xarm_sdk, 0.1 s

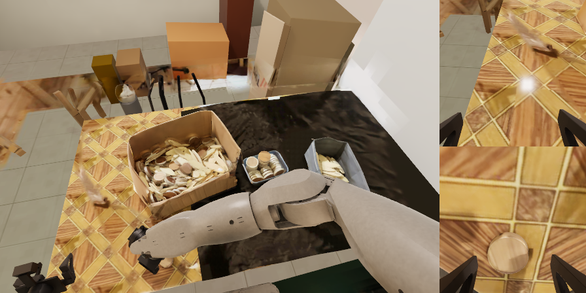R 328 217 40, 1 0 -100, 76 -65 1, 69. L 355 536 113, 88 9 -47, 9 -100 -1, 89. Base. Head -11 55. Camera 168 47 887, 56 -11 -82, -18 -98 1
right.set_servo_cartesian([328.5, 217.4, 40.3, 179.7, -0.3, 49.4])
right.set_gripper_position(650)
left.set_servo_cartesian([355.4, 535.8, 112.5, -178.8, -62.1, 4.2])
left.set_gripper_position(839)
base.move(0.0, 0.0, 0.0)
head.move(-10.7, 54.5)

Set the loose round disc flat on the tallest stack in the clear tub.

right.set_servo_cartesian([325.4, 217.1, 38.4, 179.7, -0.2, 49.7])
right.set_gripper_position(671)
base.move(-0.1, -0.1, 0.0)
